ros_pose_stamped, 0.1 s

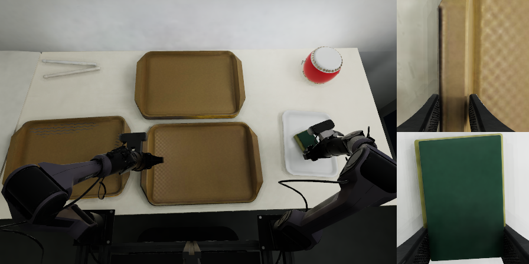R 287 -460 32, 22 10 -97, 40 -92 0, 57. L 219 166 39, 25 -8 -96, 7 -99 10, 27. Camera -12 -13 942, 36 -1 -93, 3 -100 2
right_pose: {position: {x: 0.2871, y: -0.4599, z: 0.0322}, orientation: {x: -0.972, y: -0.201, z: -0.118, w: 0.026}}
right_gripper: {position: 0.0569}
left_pose: {position: {x: 0.2185, y: 0.1661, z: 0.0386}, orientation: {x: 0.990, y: 0.040, z: 0.127, w: 0.044}}
left_gripper: {position: 0.0272}

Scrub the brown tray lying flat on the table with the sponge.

right_pose: {position: {x: 0.2869, y: -0.4597, z: 0.0351}, orientation: {x: -0.972, y: -0.202, z: -0.118, w: 0.026}}
right_gripper: {position: 0.0157}
left_pose: {position: {x: 0.2184, y: 0.1660, z: 0.0385}, orientation: {x: 0.990, y: 0.040, z: 0.128, w: 0.043}}
left_gripper: {position: 0.0000}
